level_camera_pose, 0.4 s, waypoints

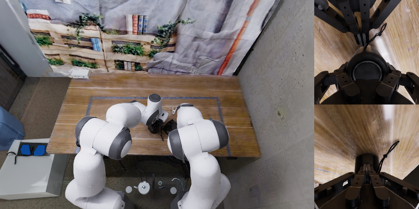R 59 1179 569, -72 65 26, -34 0 -94, 2. L -2 1165 589, 0 100 0, -46 0 -89, 76. Camera 1239, 1 84 55, 100 -1 0
R515795392428565526466500406002 L499791397500600500454500411076

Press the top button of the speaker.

R516790392428564526465500406000 L500791397499600499454499411036
